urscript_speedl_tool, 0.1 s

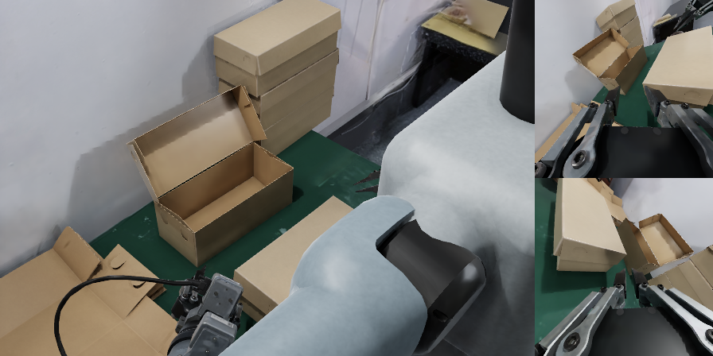R 166 792 878, -94 35 -3, -28 -70 65, 12. L -75 763 645, 8 30 95, 89 41 -20, 43. Camera 888, 0 66 75, 100 0 0

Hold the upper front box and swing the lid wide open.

speedl(in_tool([0.026, -0.029, -0.024, 0.01, 0.12, -0.36]), a=5) # right
rq_move(212) # right
speedl(in_tool([-0.014, 0.077, -0.037, 0.04, 0.04, 0.10]), a=5) # left
rq_move(132) # left
